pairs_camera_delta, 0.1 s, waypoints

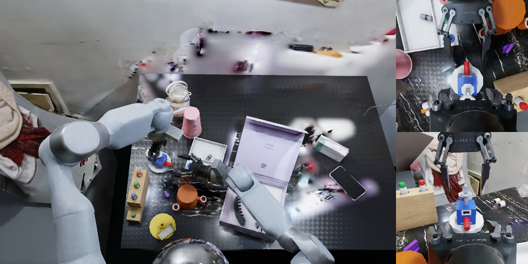R -96 130 1396, -85 -15 51, 42 -78 46, 74. L -151 84 1365, -6 46 88, -43 79 -44, 74. Camera 1344, 1 -49 -87

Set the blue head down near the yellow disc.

R: position x=-1 y=+0 z=-1 rotation rx=+0.6 ry=-0.1 rz=-0.2 grip=+1 | L: position x=-4 y=+2 z=+10 rotation rx=-0.2 ry=+0.3 rz=+0.4 grip=+1
